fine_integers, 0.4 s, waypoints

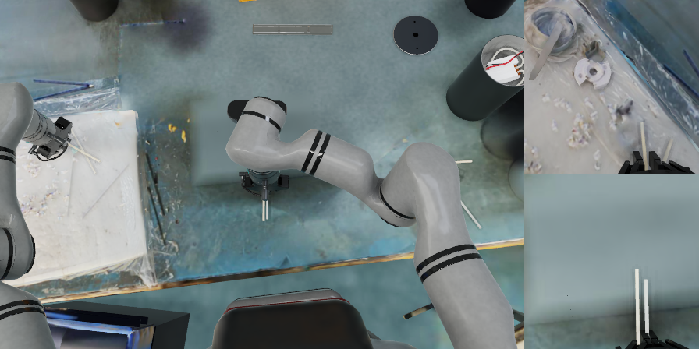R 325 -1 10, -4 1 -100, -11 -99 -1, 3. L 479 430 16, 18 19 -96, 81 -58 3, 15. Camera 148 -18 840, 24 3 -97, -10 -99 -6
32493,-51,951,-31278,1672,691,349,47897,42999,1634,-26879,-13927,-3829,1486

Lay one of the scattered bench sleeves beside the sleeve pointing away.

32438,-61,391,-31344,1798,729,1849,47923,43086,966,-26911,-13938,-3791,0
